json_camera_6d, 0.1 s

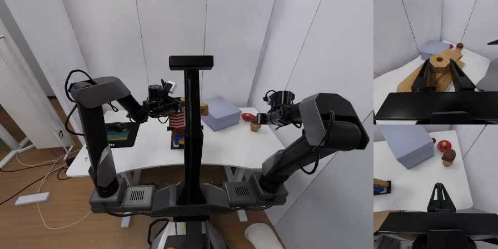R 372 -19 771, 6 5 100, 100 6 -6, 0. L -14 -118 768, 66 -33 67, 74 41 -53, 42. Camera 673, 0 -80 -61
{"right": {"position": [0.372, -0.019, 0.771], "rotation": [0.066, -0.997, 0.046, 0.996, 0.063, -0.065], "gripper": 0.000}, "left": {"position": [-0.014, -0.118, 0.768], "rotation": [0.101, -0.853, -0.511, 0.741, 0.407, -0.534], "gripper": 0.042}}

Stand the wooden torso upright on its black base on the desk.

{"right": {"position": [0.372, -0.019, 0.771], "rotation": [0.066, -0.997, 0.047, 0.996, 0.062, -0.064], "gripper": 0.000}, "left": {"position": [-0.014, -0.118, 0.768], "rotation": [0.101, -0.854, -0.511, 0.741, 0.407, -0.534], "gripper": 0.034}}
